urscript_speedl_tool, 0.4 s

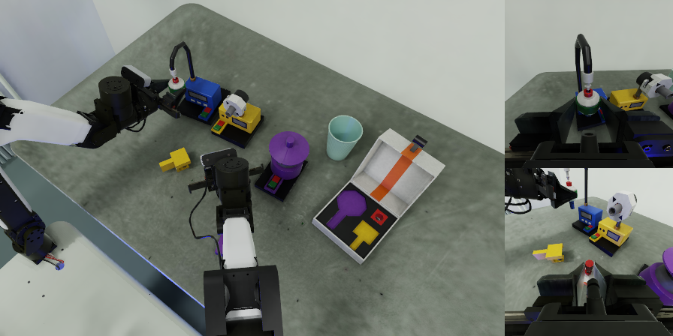R -73 741 439, -24 53 82, 96 0 28, 14. L -190 688 631, 59 27 76, 79 0 -61, 44. Camera 821, 0 87 50, 100 0 0

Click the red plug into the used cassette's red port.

speedl(in_tool([-0.002, -0.003, 0.003, 0.01, 0.01, 0.03]), a=5) # right
rq_move(255) # right
speedl(in_tool([0.016, -0.001, -0.006, 0.01, 0.00, 0.00]), a=5) # left
rq_move(166) # left
